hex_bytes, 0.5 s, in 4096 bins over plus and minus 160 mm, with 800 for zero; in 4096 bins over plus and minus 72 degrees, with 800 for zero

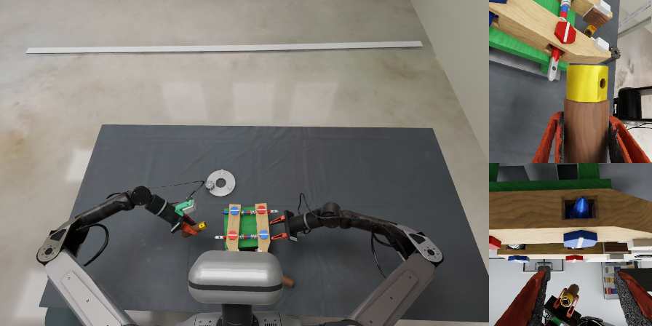R 93 1030 299, -76 65 -4, 4 -2 -100, 50. L -200 1002 295, 70 65 -31, 12 -53 -84, 29. Camera 1212, -1 87 50, 100 2 0

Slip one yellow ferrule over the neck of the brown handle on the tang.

8438167F08237FB7F47E86DF7A47EC7906C2817FFF
